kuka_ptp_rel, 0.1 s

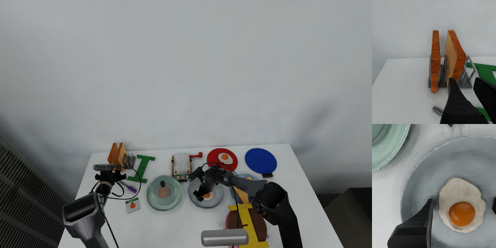R joints 36 122 -82 1 44 -6, 355 -33 17, 13 11 -99, 67 -74 0, 90. L joints 25 113 -47 38 -46 -19, 466 409 98, 93 -4 -37, -5 -100 -1, 31. Camera -101 59 959, 70 -2 -71, -5 -100 -2

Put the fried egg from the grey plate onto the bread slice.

R: PTP_REL {A1 0.17, A2 -0.19, A3 0.25, A4 -0.37, A5 -0.25, A6 0.16}
R: GRIP(84.4)
L: GRIP(29.4)
